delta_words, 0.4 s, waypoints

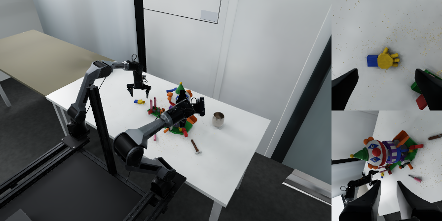R 76 651 808, 0 63 77, 0 77 -63, 25. L -172 882 1238, 2 100 0, 98 -2 -19, 99. Camera 948, 0 63 77, 100 -1 0

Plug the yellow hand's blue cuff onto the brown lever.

R right 0 L left 2 down 7 away 2 tipaway 0 open 1
